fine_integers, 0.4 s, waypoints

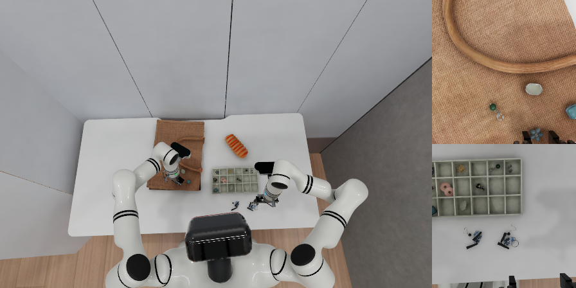R 213 -203 181, -11 0 -99, 0 -100 0, 59. L 347 191 57, -9 4 -99, -54 -84 1, 27. Camera 68 11 1303, 35 -1 -94, -4 -100 0
21308,-20328,18124,31353,-58,-1683,5940,34702,19090,5654,-29947,8828,1546,2695

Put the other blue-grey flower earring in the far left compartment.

21410,-20310,18151,31364,-88,-1670,5940,34702,19090,4454,-29966,8694,1426,2790
